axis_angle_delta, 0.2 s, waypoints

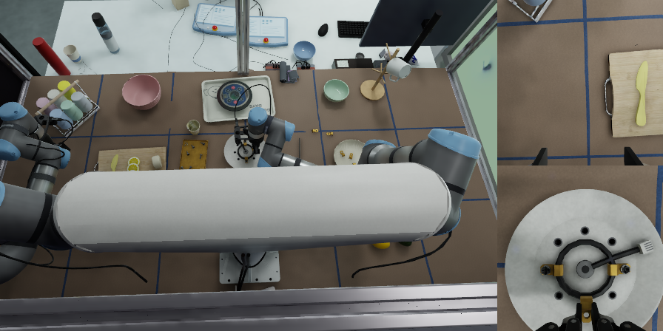R 477 -50 66, 0 -1 -100, 100 3 0, 15. L 390 809 215, -13 2 -99, -4 -100 -2, 88. Camera -165 23 1438, 37 -2 -93, -4 -100 1

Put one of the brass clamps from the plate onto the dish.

right position: 0.0 0.0 -0.5; rotation: -0.15 0.32 -0.94 0.1; gripper: 0.0
